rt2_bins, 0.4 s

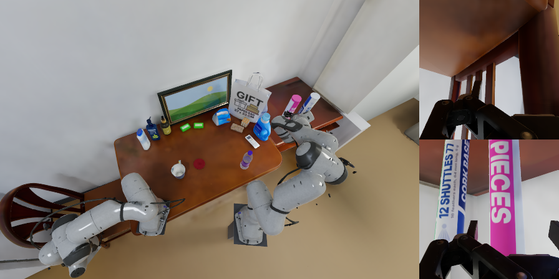R 686 -604 253, 83 -19 -53, 23 97 0, 88. L -194 877 -262, 50 58 -64, -84 51 -18, 89. Camera -197 -36 1244, 52 2 -85, 7 -100 2

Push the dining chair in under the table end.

0 128 128 128 128 128 128 0 145 126 128 128 128 128 0
